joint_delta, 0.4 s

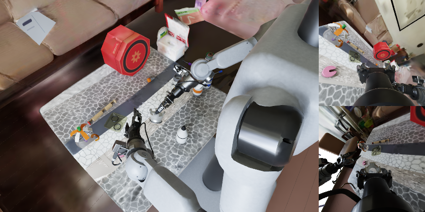R joints -38 42 -37 101 88 -21 9, 387 7 143, 32 68 -66, 34 -73 -59, 80. L joints 80 -67 -25 -98 -67 27 14, 448 123 184, 73 -59 -34, -10 -59 80, 88. Camera 28 449 992, 36 -46 -82, -79 -62 0

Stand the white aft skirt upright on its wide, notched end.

R426487556407637569269459 L524470535620368516689500
